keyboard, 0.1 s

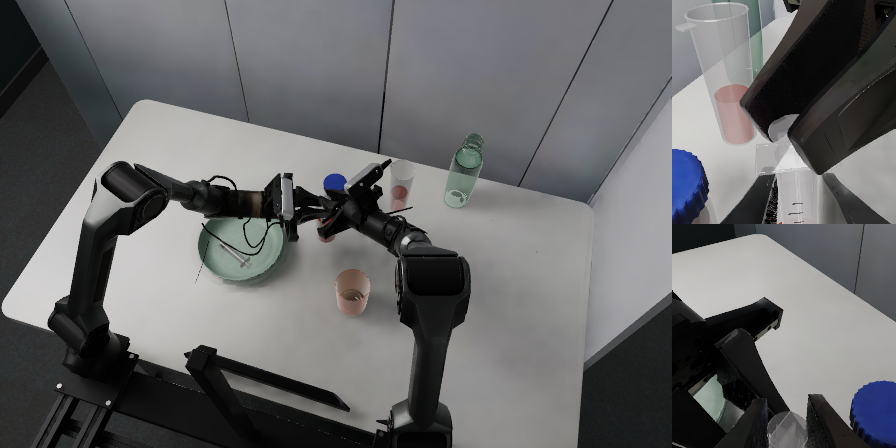R -19 962 651, -67 33 67, 72 7 69, 17. L -31 1001 652, 95 27 12, 13 -2 -99, 16. Camera 1119, 0 85 52, 100 0 0

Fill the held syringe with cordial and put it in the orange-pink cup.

R> r5 x17 L> x16
